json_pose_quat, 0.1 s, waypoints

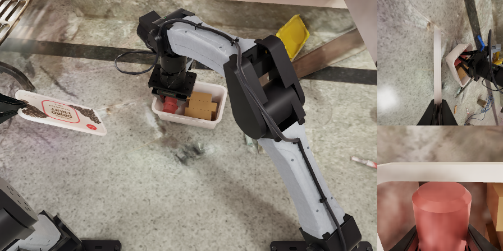R 377 59 39, 2 9 -100, -23 -97 -10, 37. L 225 321 237, 50 -44 -75, 57 -48 67, 5. Camera -120 -10 730, 52 3 -85, 1 -100 -3
{"right": {"position": [0.377, 0.059, 0.039], "rotation": [0.048, -0.992, 0.117, -0.003], "gripper": 0.037}, "left": {"position": [0.225, 0.321, 0.237], "rotation": [0.327, 0.847, 0.394, 0.143], "gripper": 0.005}}

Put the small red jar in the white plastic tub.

{"right": {"position": [0.374, 0.058, 0.032], "rotation": [0.043, -0.992, 0.115, 0.002], "gripper": 0.027}, "left": {"position": [0.224, 0.321, 0.237], "rotation": [0.327, 0.846, 0.395, 0.145], "gripper": 0.000}}
